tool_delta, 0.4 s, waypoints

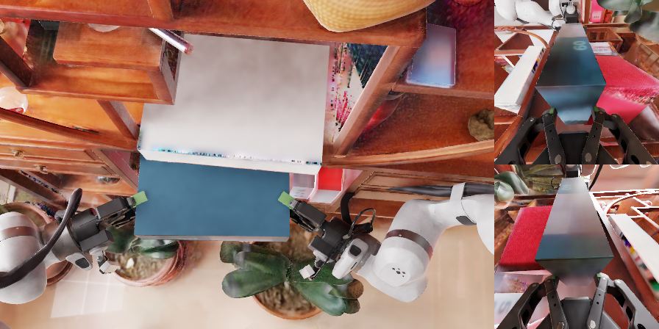R 76 1058 209, -83 0 56, 0 -100 0, 70. L -222 1060 211, 90 0 43, 0 100 1, 71. Camera 1291, 0 96 27, 100 0 0

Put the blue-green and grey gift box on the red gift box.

R497499500500500499466 L501501504500501499466
